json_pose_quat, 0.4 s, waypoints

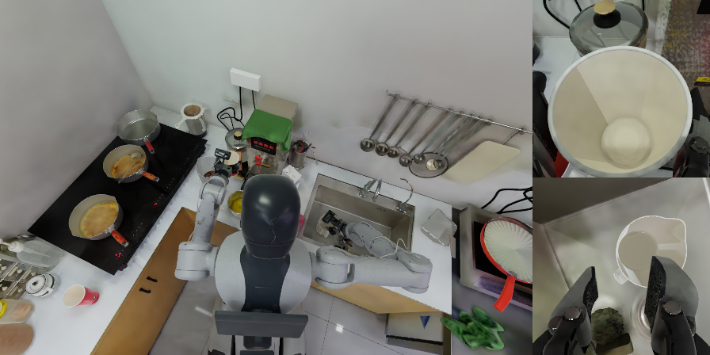R 305 -368 -4, 43 41 -80, 77 -63 9, 40. L 518 183 307, 94 -18 -28, -21 -97 -8, 94. Camera -168 8 1314, 50 -1 -86, 3 -100 3
{"right": {"position": [0.305, -0.368, -0.004], "rotation": [0.094, -0.851, -0.419, -0.301], "gripper": 0.040}, "left": {"position": [0.518, 0.183, 0.307], "rotation": [0.029, 0.792, -0.109, 0.600], "gripper": 0.094}}

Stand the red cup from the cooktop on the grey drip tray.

{"right": {"position": [0.305, -0.367, -0.004], "gripper": 0.041}, "left": {"position": [0.528, 0.131, 0.191], "rotation": [0.111, 0.776, -0.212, 0.584], "gripper": 0.092}}
